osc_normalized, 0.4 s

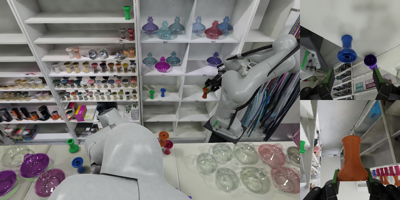R 255 -696 262, 31 70 -64, -90 43 3, 54. L 98 230 360, -47 -4 -88, 1 -100 4, 80. Camera -206 473 1136, 53 -55 -65, -72 -69 0

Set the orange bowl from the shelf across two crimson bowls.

[-0.180, 0.193, 0.245, 0.008, -0.003, 0.402, 0.69, -0.073, 0.014, -0.103, 0.004, 0.048, -0.158, -0.83]
